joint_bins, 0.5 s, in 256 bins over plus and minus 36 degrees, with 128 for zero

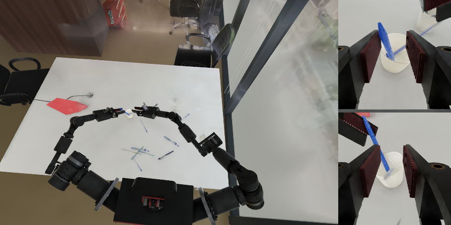R joints -34 102 81 -33 74 35 -60, 591 281 121, 29 85 -43, 90 -40 -18, 27. L joints 83 71 -104 -92 -73 51 31, 576 387 107, 58 -65 -49, -64 -74 23, 30. Camera -91 -42 1367, 48 3 -88, 10 -99 2

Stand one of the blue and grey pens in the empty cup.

127 83 91 36 83 168 246 146 136 94 130 84 147 144 70 147
